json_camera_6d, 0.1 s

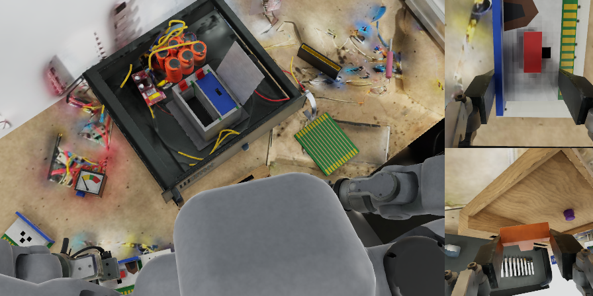R 114 111 1255, -74 8 67, -15 95 -28, 48. L -247 283 1210, 25 22 94, 23 93 -28, 55. Camera 1293, 0 -28 -96
{"right": {"position": [0.114, 0.111, 1.255], "rotation": [0.660, 0.303, 0.688, -0.146, 0.949, -0.278], "gripper": 0.048}, "left": {"position": [-0.247, 0.283, 1.210], "rotation": [0.941, -0.284, -0.185, 0.227, 0.934, -0.276], "gripper": 0.055}}

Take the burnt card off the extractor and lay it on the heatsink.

{"right": {"position": [0.114, 0.120, 1.268], "rotation": [0.659, 0.303, 0.688, -0.141, 0.949, -0.283], "gripper": 0.002}, "left": {"position": [-0.247, 0.283, 1.210], "rotation": [0.940, -0.285, -0.185, 0.229, 0.934, -0.276], "gripper": 0.015}}
